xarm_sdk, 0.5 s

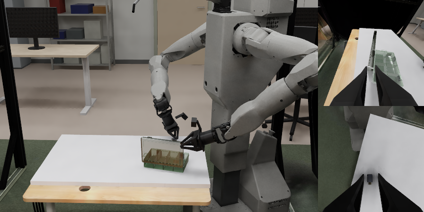R 328 -28 20, -38 4 -92, 11 99 -1, 34. L 446 338 155, 79 -47 -39, -48 -87 10, 20. Camera 1061 1694 881, -33 -88 -34, -94 35 0
right.set_servo_cartesian([327.7, -28.3, 19.8, -179.6, -22.6, 173.7])
right.set_gripper_position(322)
left.set_servo_cartesian([445.7, 337.7, 155.2, 166.1, -66.4, -15.8])
left.set_gripper_position(186)

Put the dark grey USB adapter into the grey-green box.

right.set_servo_cartesian([329.4, -29.6, 18.2, -180.3, -22.4, 173.7])
right.set_gripper_position(313)
left.set_servo_cartesian([445.7, 337.8, 155.1, 166.2, -66.4, -15.9])
left.set_gripper_position(184)
